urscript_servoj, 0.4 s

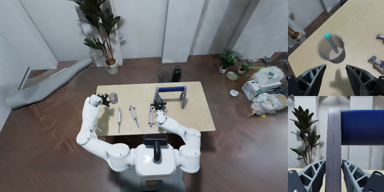R joints -47 -67 11 -71 47 -25 -47, 621 -51 160, 99 10 9, 10 -99 -1, 25. L joints 38 -29 -39 -63 -24 25 -48, 577 421 155, 57 -23 -79, -64 -72 -25, 37. Camera -183 43 1381, 55 2 -83, 2 -100 -1
servoj([-0.8158, -1.1623, 0.1935, -1.2470, 0.8155, -0.4439, -0.8267]) # right
rq_move(172) # right
servoj([0.6577, -0.5011, -0.6795, -1.1042, -0.4147, 0.4376, -0.8299]) # left
rq_move(135) # left

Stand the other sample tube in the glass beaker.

servoj([-0.8163, -1.1620, 0.1929, -1.2457, 0.8164, -0.4417, -0.8275]) # right
rq_move(184) # right
servoj([0.5935, -0.4479, -0.5860, -1.0450, -0.2499, 0.1810, -1.0400]) # left
rq_move(130) # left
